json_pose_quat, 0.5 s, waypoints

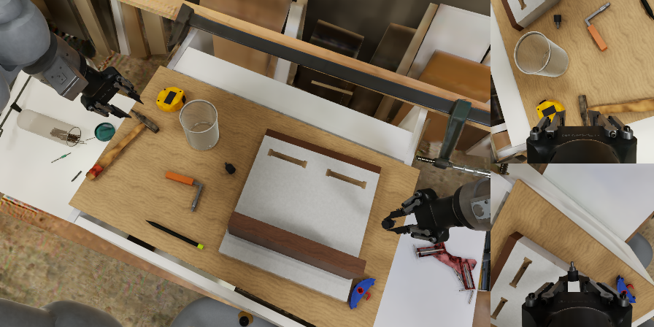R 425 -176 460, -8 33 -94, -80 -59 -14, 18. L 428 400 484, 26 -25 -93, -87 35 -33, 38. Camera 167 18 1161, 34 15 -93, 42 -91 0
{"right": {"position": [0.425, -0.176, 0.460], "rotation": [0.132, -0.884, 0.436, 0.109], "gripper": 0.018}, "left": {"position": [0.428, 0.400, 0.484], "rotation": [0.039, -0.540, 0.822, -0.177], "gripper": 0.038}}

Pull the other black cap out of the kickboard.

{"right": {"position": [0.430, -0.180, 0.397], "rotation": [0.033, -0.920, 0.380, 0.096], "gripper": 0.000}, "left": {"position": [0.390, 0.376, 0.464], "rotation": [-0.095, -0.613, 0.745, -0.244], "gripper": 0.039}}
